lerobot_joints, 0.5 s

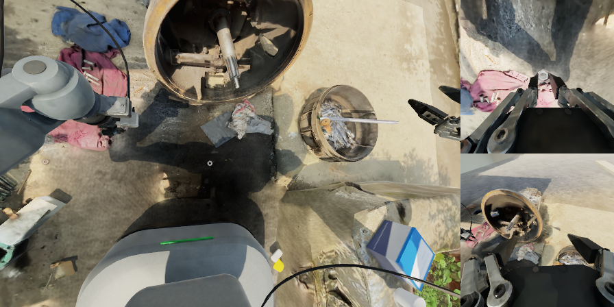R joints -132 29 104 113 64 -35 -33, 421 -460 537, 77 30 -57, 36 -93 0, 101. L joints 30 -48 30 -87 28 39 72, 406 220 120, -1 0 -100, -100 -1 1, 22. Camera 284 1 759, 5 -24 -97, 0 -97 24
{"right_j1.pos": -132.0, "right_j2.pos": 29.2, "right_j3.pos": 103.5, "right_j4.pos": 112.8, "right_j5.pos": 64.4, "right_j6.pos": -34.7, "right_j7.pos": -33.4, "right_grip.pos": 100, "left_j1.pos": 29.5, "left_j2.pos": -48.0, "left_j3.pos": 30.2, "left_j4.pos": -87.3, "left_j5.pos": 28.3, "left_j6.pos": 38.6, "left_j7.pos": 72.2, "left_grip.pos": 22}

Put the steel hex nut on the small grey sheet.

{"right_j1.pos": -132.0, "right_j2.pos": 29.2, "right_j3.pos": 103.5, "right_j4.pos": 112.8, "right_j5.pos": 64.4, "right_j6.pos": -34.7, "right_j7.pos": -33.4, "right_grip.pos": 100, "left_j1.pos": 24.2, "left_j2.pos": -74.3, "left_j3.pos": 49.4, "left_j4.pos": -65.4, "left_j5.pos": 30.4, "left_j6.pos": 30.9, "left_j7.pos": 63.2, "left_grip.pos": 16}
